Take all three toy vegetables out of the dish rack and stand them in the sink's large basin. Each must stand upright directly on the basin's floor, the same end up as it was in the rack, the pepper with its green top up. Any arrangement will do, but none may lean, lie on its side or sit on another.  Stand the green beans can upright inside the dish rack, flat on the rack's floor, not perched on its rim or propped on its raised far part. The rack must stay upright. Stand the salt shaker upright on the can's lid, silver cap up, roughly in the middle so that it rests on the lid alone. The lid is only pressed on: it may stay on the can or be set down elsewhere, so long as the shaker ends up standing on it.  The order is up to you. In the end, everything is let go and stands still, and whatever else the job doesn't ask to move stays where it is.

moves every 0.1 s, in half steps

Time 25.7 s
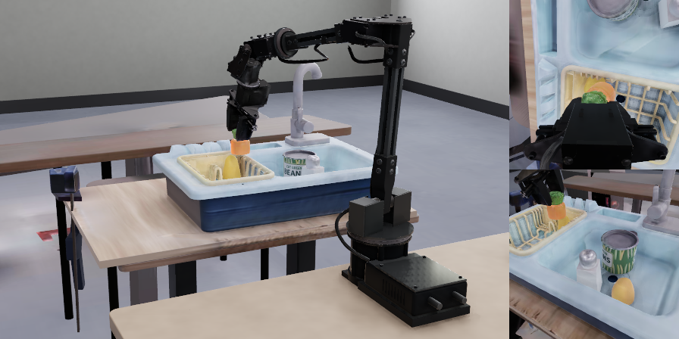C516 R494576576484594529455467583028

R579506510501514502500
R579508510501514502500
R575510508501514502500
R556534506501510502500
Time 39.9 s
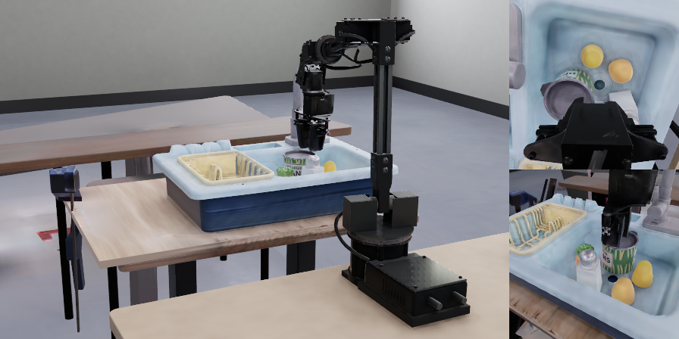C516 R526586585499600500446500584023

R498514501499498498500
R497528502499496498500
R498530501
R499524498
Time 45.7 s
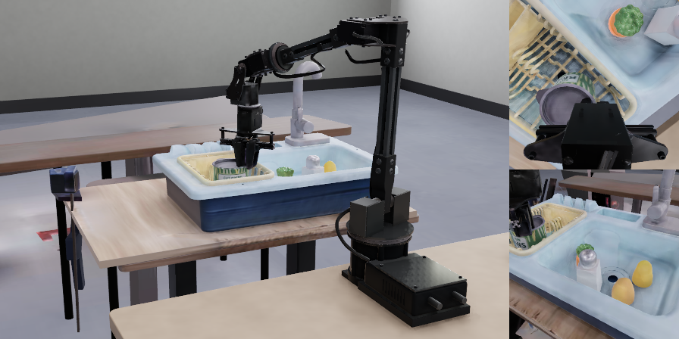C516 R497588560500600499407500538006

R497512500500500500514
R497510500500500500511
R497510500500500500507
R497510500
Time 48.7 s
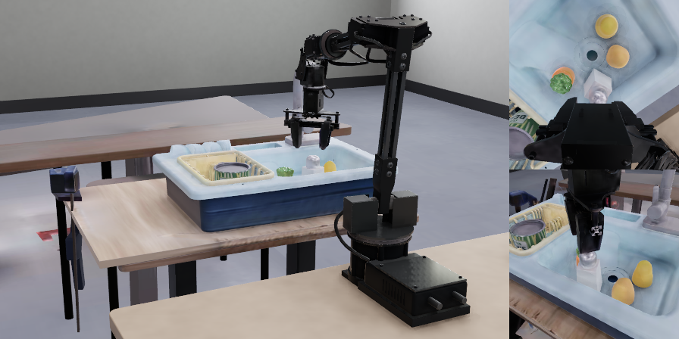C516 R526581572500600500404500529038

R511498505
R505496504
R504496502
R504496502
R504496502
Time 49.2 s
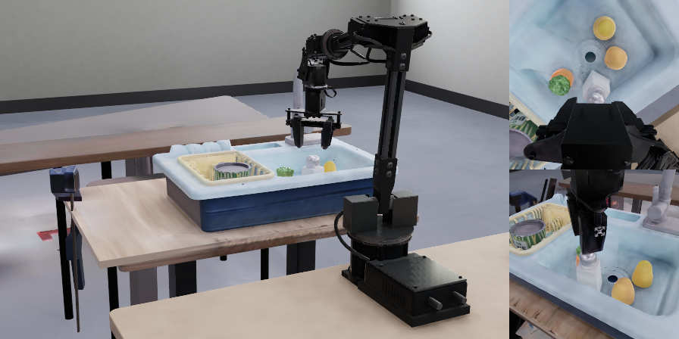C516 R526581572500600500405500530038

hold
hold
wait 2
R502526496498500501500
R501548492497500500500
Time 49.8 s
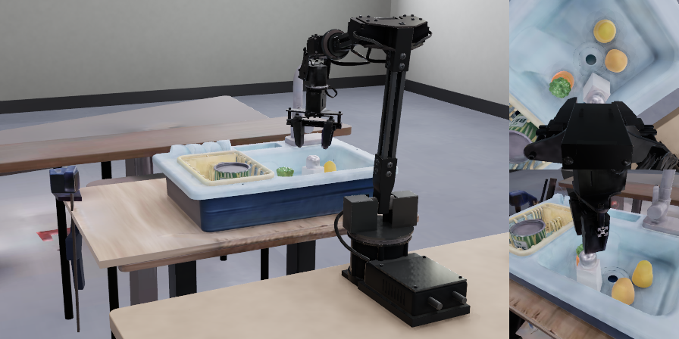C516 R526583573499600501404499530038

R503538493
R501526494
R499522498
R502520499
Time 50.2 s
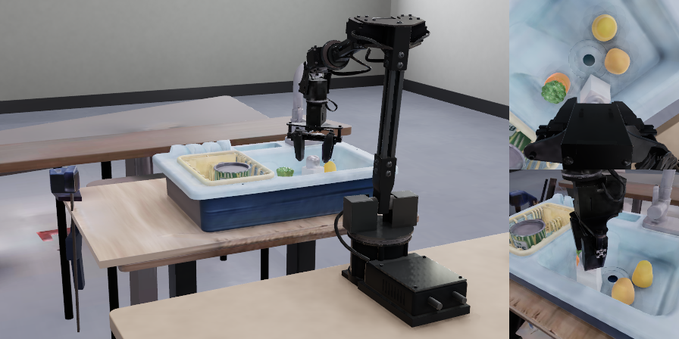C516 R527588572499600500405499530038

R500516497
R499508498500500500494
R499504498500500500494
R500504500500500500488
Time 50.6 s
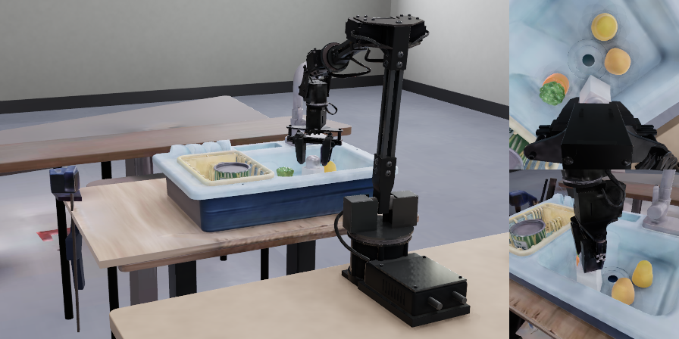C516 R527589572499600500405500530031

R500504500500500500488
R499504498500500500488
R499502498500500500488
R502502499500500500494
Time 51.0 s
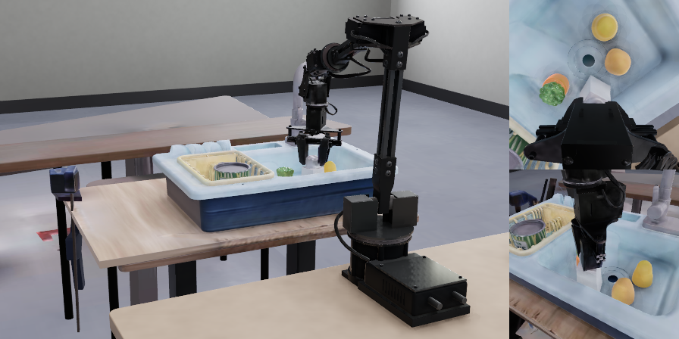C516 R527589572499600500405499530024

R500502500500500500494
R500480500500500500494
R500458500501500502504
R500454500
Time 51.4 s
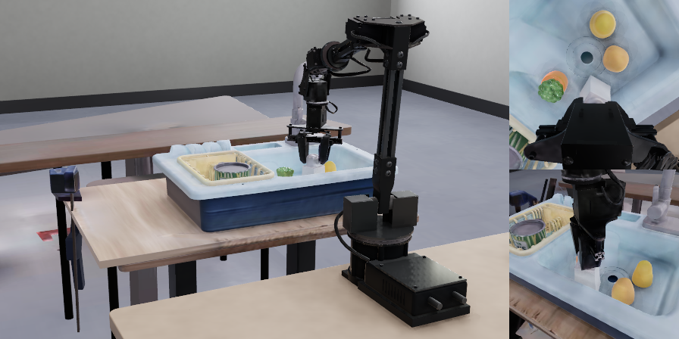C516 R527587571500600498405500530024

R498454501
R500470500
R500484500
R500490500
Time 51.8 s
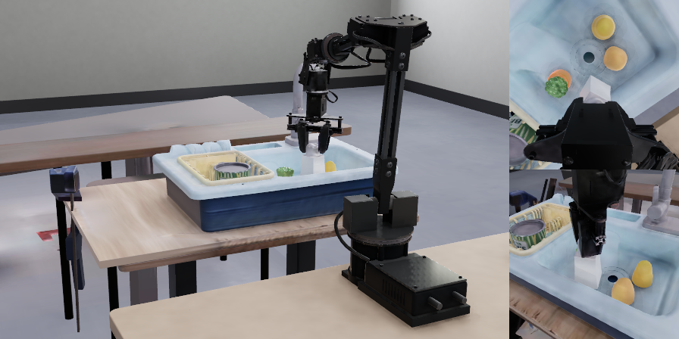C516 R527583572499600499405500530024

R502490499
R502490499
R502492499
R500494500
R500496500
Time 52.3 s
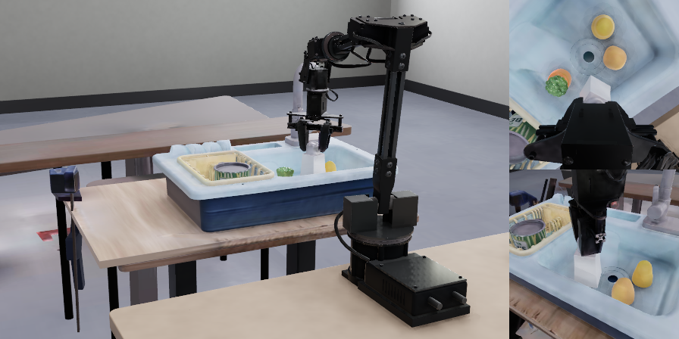C516 R527583572499600499405500530024

hold
hold
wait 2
R490478497
R483458493
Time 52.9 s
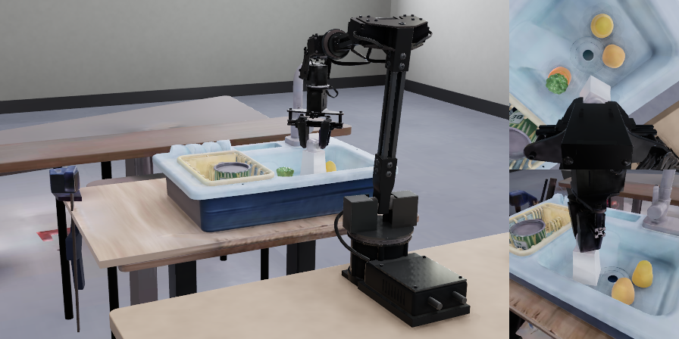C516 R527580571499600498405500530024

R460456489
R439462485504498502500
R441474483502494503500
R439480480
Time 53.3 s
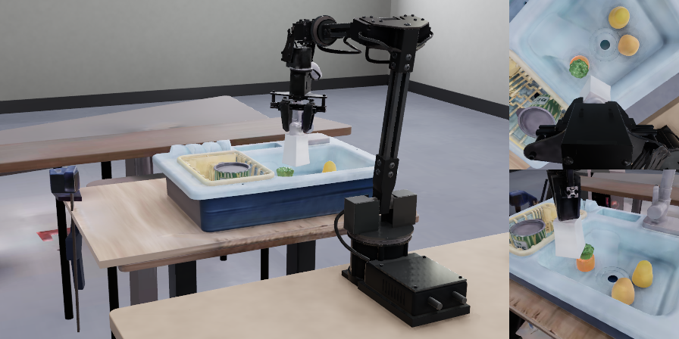C516 R518573569498600500405498531024

R432484480
R434488481
R434488481
R432486480502496499500
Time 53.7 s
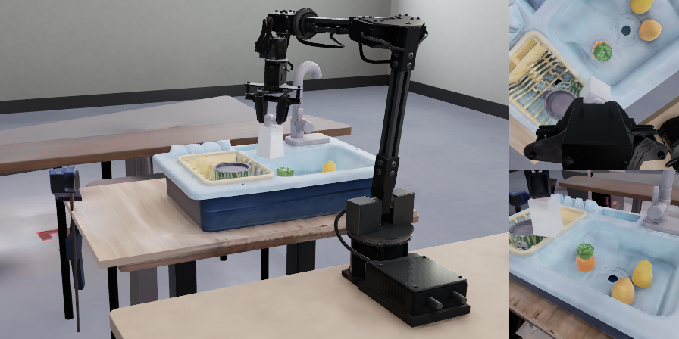C516 R506568566497600501405496531024

R440488482
R447496481
R455500486
R459502488
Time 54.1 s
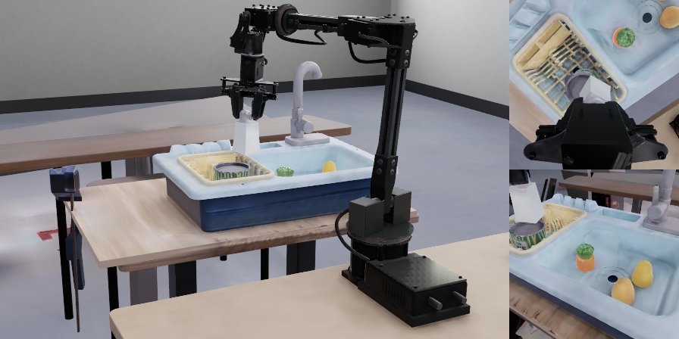C516 R496566563496600502405495530024

R466504490502498499500
R481504494
R490512497
R492516499
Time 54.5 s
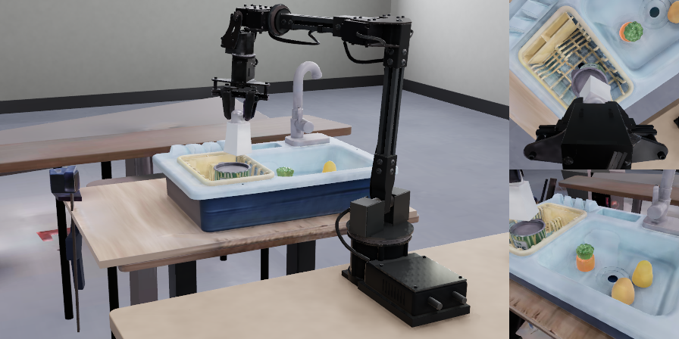C516 R493566562496600502404495529024

R492522499
R490522500
R492524499
R493522500
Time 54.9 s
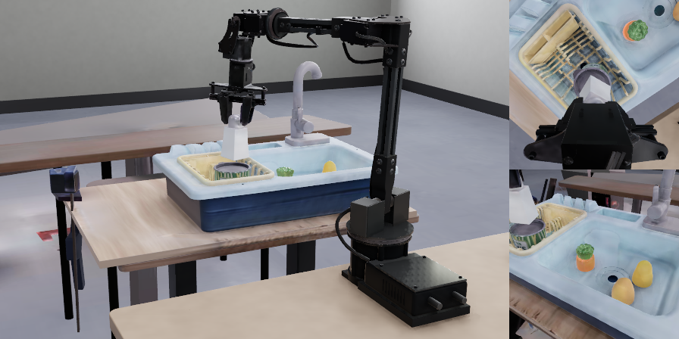C516 R492569562495600502404495529024

R493520500
R494514499
R496510501
R496508501
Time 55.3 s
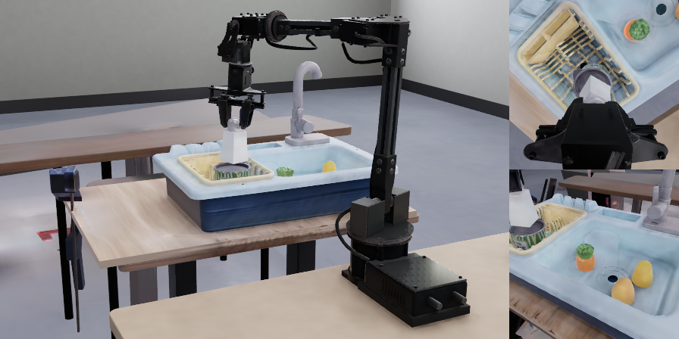C516 R492570561495600502404495529024

R496508501
R496508501
R497506500
hold
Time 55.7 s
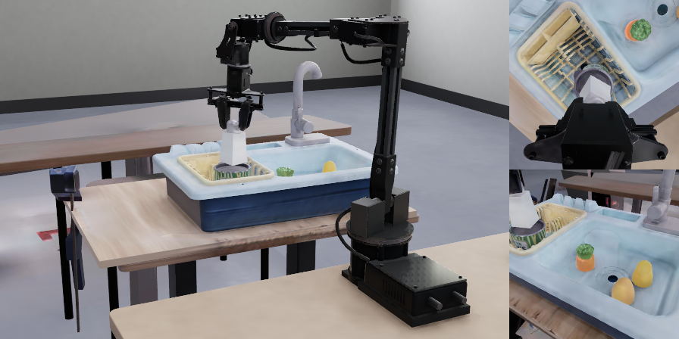C516 R491570562496600503404495529024

hold
hold
R500506500499500498500
R497510500498500497500
R497512500
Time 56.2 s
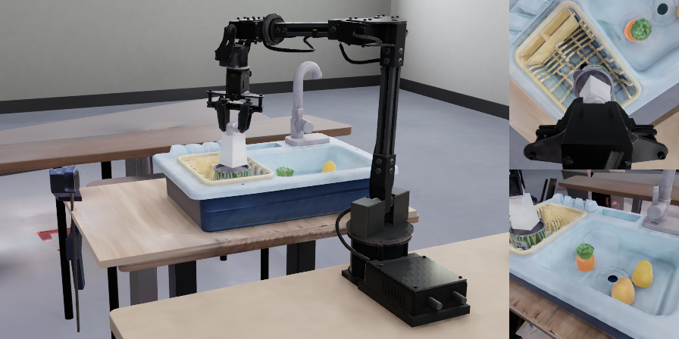C516 R491572562497600502404497529024

R498512501498498497500
R498512501496500495500
R498512501
R498506501
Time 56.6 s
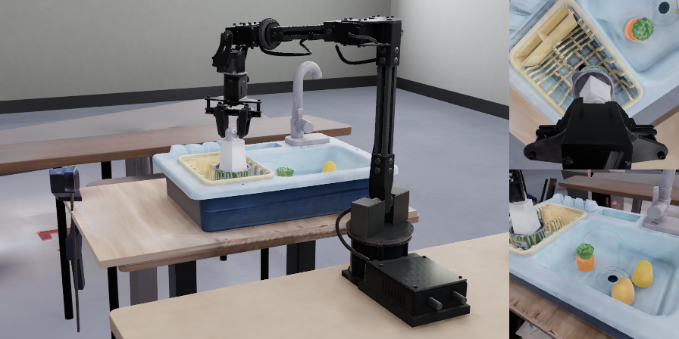C516 R491574562499600500404499529024

hold
hold
hold
R500500500499500498515
R500500500499500498515
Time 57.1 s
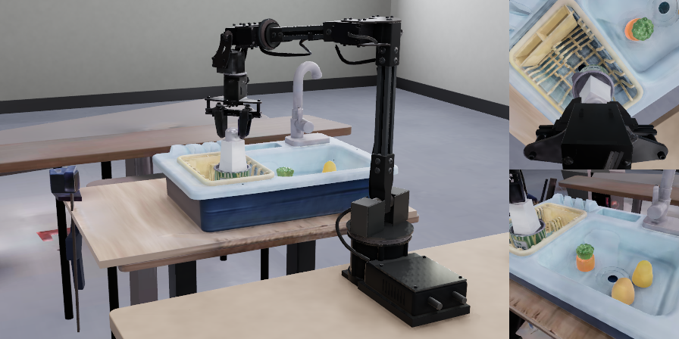C516 R491574562500600500404500529033

R500500500498500501510
hold
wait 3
R498480497498498501500
R496458498497496502500
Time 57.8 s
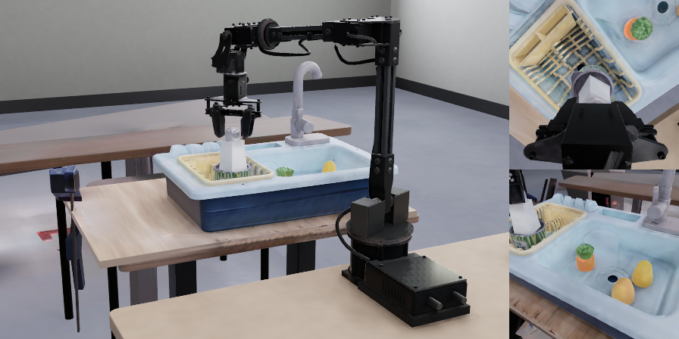C516 R491573562500600499404501529038

R501434494498500501507
R505420489502502503507
R505436489502502503510
R503450488502500503506
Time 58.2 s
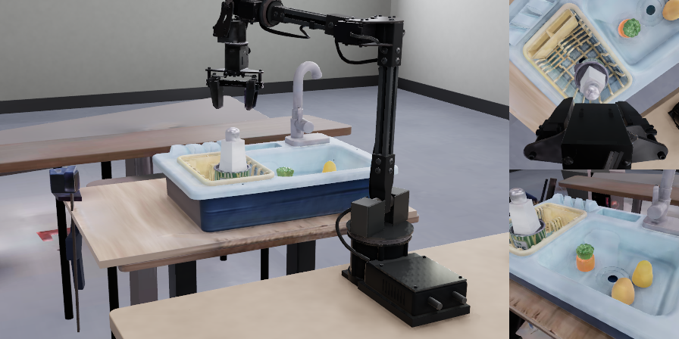C516 R491561561500600499404500529048

R501474492
R499488496
R500496497
R500496497
R500496497
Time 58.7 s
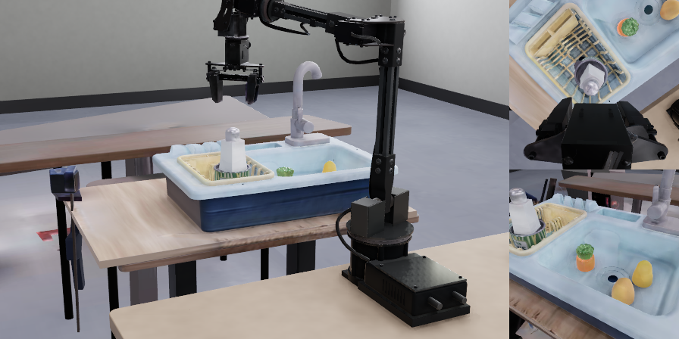C516 R492559560499600499404500529050

hold
hold
hold
hold
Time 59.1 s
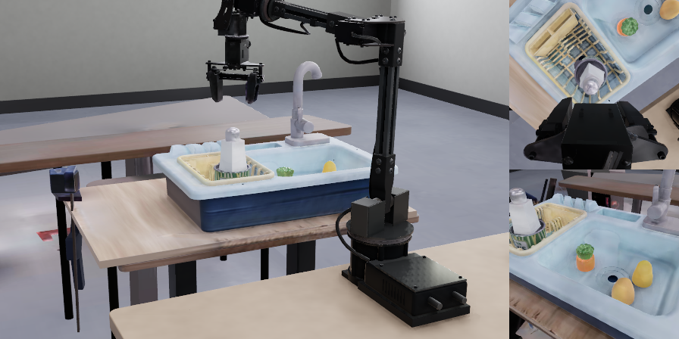C516 R492558560499600500404500529050

hold
hold
hold
hold
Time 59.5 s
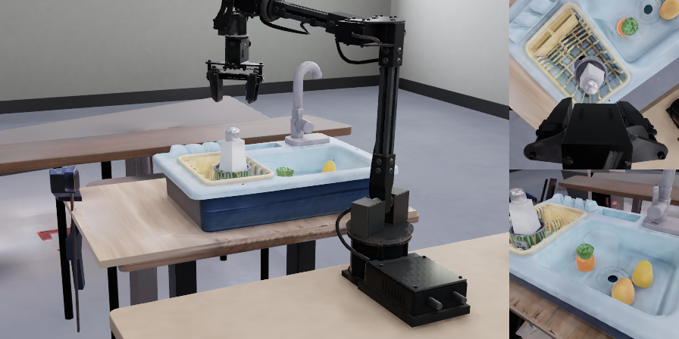C516 R492558560499600499404499529050

hold
hold
hold
hold
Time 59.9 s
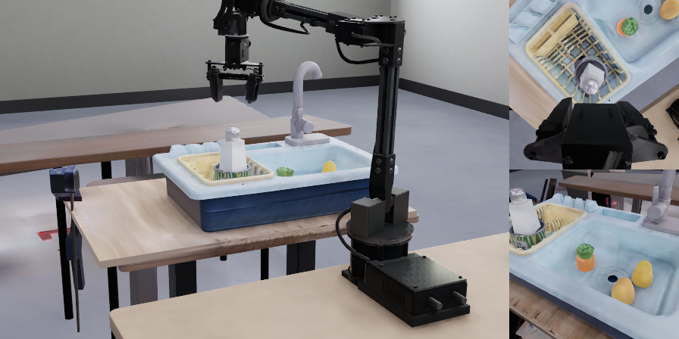C516 R492558560499600500404499529050

done
